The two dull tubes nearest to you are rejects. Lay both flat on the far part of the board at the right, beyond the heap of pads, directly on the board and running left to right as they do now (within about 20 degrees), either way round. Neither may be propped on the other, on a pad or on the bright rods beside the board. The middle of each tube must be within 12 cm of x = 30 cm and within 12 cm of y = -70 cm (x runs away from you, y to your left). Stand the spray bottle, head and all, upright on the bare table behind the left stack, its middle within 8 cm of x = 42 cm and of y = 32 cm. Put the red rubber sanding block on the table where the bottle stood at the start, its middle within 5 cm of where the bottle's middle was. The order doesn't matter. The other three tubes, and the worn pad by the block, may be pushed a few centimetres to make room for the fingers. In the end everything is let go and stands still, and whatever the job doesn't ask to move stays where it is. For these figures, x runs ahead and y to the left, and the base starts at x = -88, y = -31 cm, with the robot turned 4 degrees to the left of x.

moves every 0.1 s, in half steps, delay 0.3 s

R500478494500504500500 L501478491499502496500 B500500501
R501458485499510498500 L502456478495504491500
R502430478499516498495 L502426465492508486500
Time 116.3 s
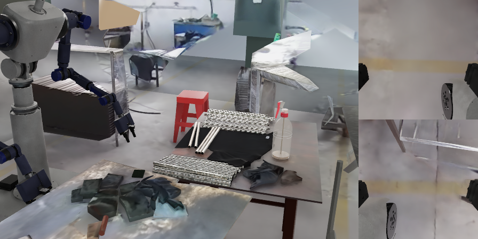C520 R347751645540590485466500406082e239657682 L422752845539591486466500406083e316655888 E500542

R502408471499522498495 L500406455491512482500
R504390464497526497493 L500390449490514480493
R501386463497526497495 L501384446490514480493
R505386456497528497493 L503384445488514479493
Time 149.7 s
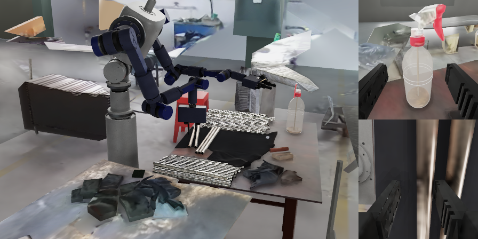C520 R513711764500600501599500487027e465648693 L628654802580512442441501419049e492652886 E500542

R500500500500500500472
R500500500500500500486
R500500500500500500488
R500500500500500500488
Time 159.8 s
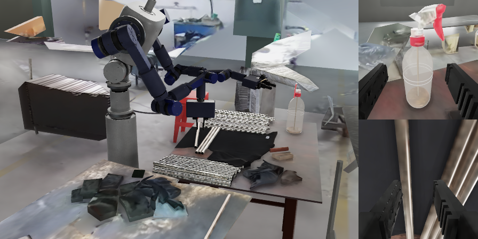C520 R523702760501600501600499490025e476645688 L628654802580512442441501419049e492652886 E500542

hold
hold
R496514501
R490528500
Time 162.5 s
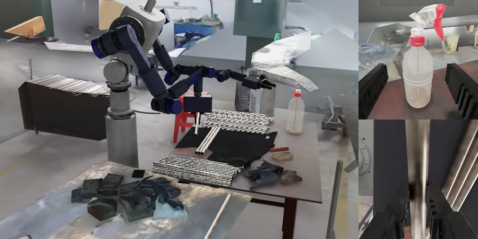C520 R520694760500600501600500491013e476645687 L628654802580512442441501419049e492652886 E500542

R499480385
R498480381498502500490
R500484376
R499488374500504500490
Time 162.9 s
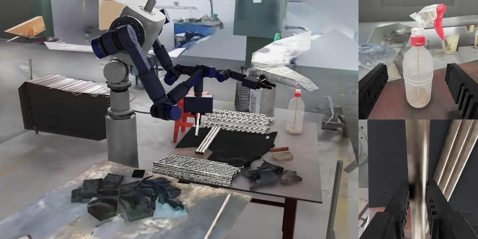C520 R520689741500600501600500491013e475649673 L628654802580512442441501419049e492652886 E500542

R499492372
R499494372500504500490
R499498370498506500490
R499500374498506500490e478488390
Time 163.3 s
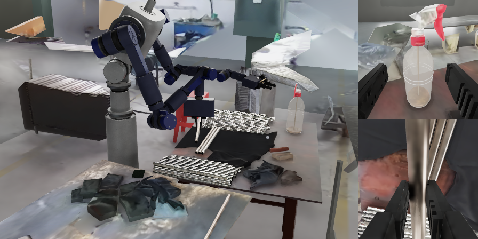C520 R520686714500600501599500489013e472652653 L628654802580512442441501419049e492652886 E500542

R501502370498506500490e472480383
R501502370500506500490
R499502372500506500490
R499500370498506500490
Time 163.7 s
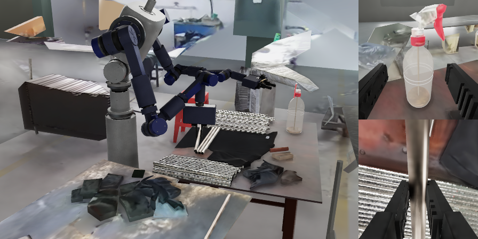C520 R520686687500600501599500485013e466650631 L628654802580512442441501419049e492652886 E500542

R499500370498506500490
R499502370500506500490e451452401
R497500371500506500490e450446405
R499500372498506500490
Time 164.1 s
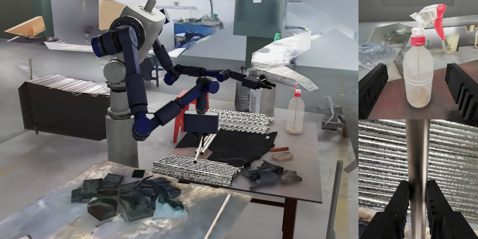C520 R520686660500600501598500481013e457644610 L628654802580512442441501419049e492652886 E500542

R499500370498506500490
R497500371498506500490
R497500373500506500490
R497500371500508500490
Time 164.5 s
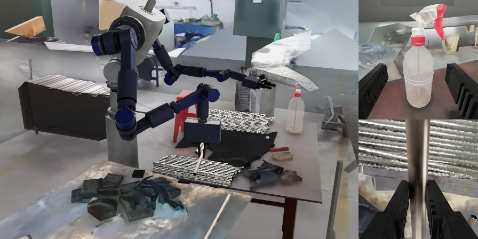C520 R520686633500600501597500477013e446633592 L628654802580512442441501419049e492652886 E500542

R497500371500508500490
R497500373
R495502373498506502490
R497500375498508500490
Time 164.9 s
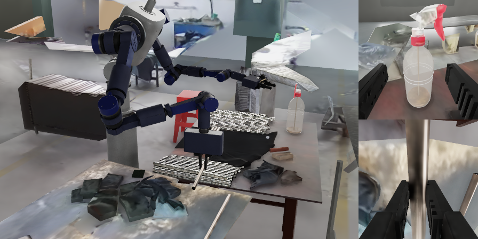C520 R519686606501600501596500473013e437622581 L628654802580512442441501419049e492652886 E500542

R498510379500506500490
R497520385500506500490
R495542410
R494560430
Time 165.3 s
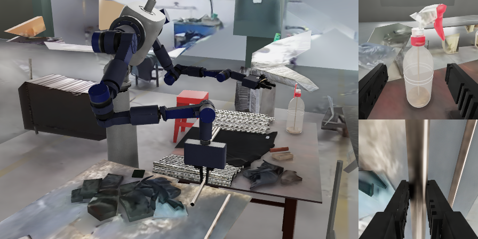C520 R519687579500600500595500469013e433614575 L628654802580512442441501419049e492652886 E500542

R493572461
R493574483
R495556493
R497536496
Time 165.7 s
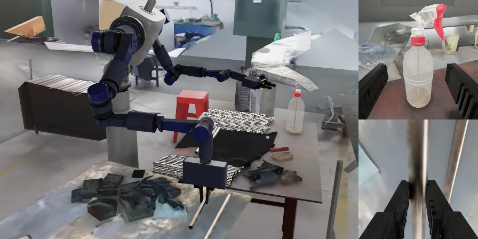C520 R518698563501600500594499467013e432615576 L628654802580512442441501419049e492652886 E500542

R500526498
R502520500
R502512500500502500514
R500504500500502500513
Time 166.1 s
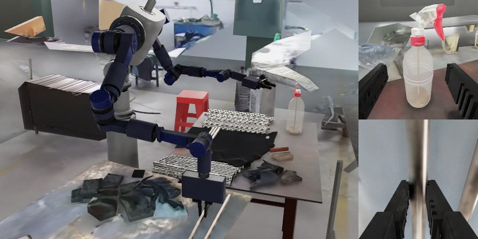C520 R517708562501600500594499467013e433620579 L628654802580512442441501419049e492652886 E500542

R500500500500500500507
hold
hold
hold
